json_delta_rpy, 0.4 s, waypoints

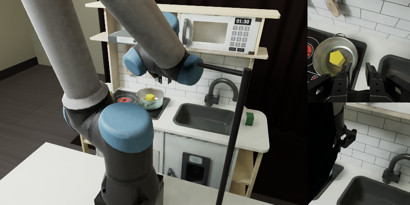R 428 49 145, 52 16 -84, 30 -95 1, 23. Camera -379 -203 520, 82 30 -49, 35 -94 1

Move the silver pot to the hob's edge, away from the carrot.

{"arm": {"position": {"x": 34.7, "y": 17.3, "z": -83.7}, "rotation": {"roll": 1.6, "pitch": -2.2, "yaw": 5.7}}}
